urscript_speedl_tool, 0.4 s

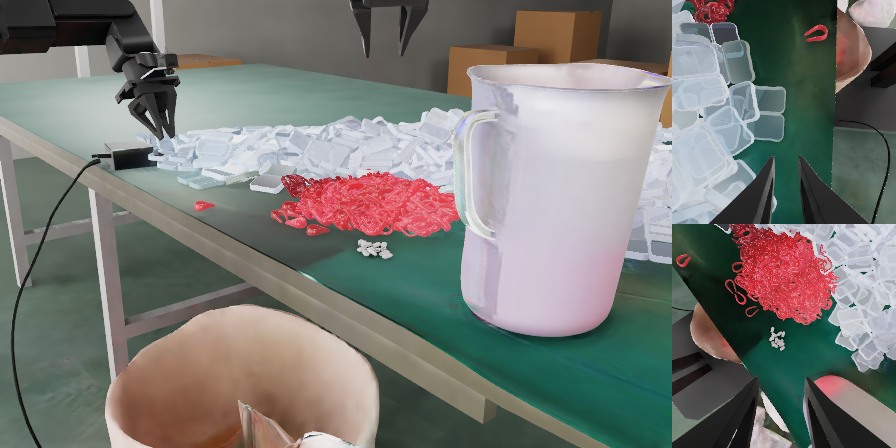R 57 70 837, 1 93 36, 99 -5 10, 38. L -301 250 1197, 39 83 -39, -71 0 -71, 19. Camera 337, 0 33 94, 100 -1 0

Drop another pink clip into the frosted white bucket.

speedl(in_tool([0.045, -0.071, 0.078, -0.05, 0.06, 0.09]), a=5) # right
rq_move(155) # right
speedl(in_tool([0.000, 0.000, 0.000, 0.00, 0.00, 0.00]), a=5) # left
rq_move(206) # left
